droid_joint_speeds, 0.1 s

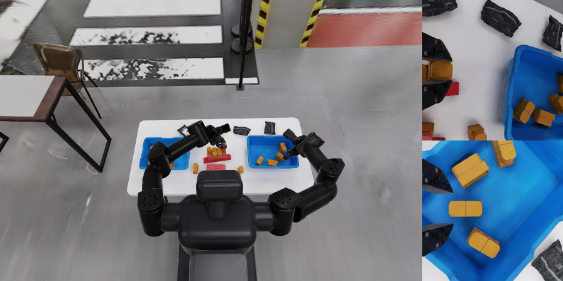R joints -62 -59 81 -66 -37 37 43, 496 -460 89, 19 18 -97, 69 -73 0, 44. L joints -65 14 -76 -67 23 44 -40, 555 -56 140, 15 -47 -87, -98 -18 -8, 25. Camera -197 2 1437, 52 2 -86, 0 -100 -2

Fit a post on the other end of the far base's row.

[0.00, 0.00, 0.00, 0.00, 0.00, 0.00, 0.00, 0.57, 0.02, -0.01, 0.00, 0.06, -0.01, -0.06, 0.01, 1.00]
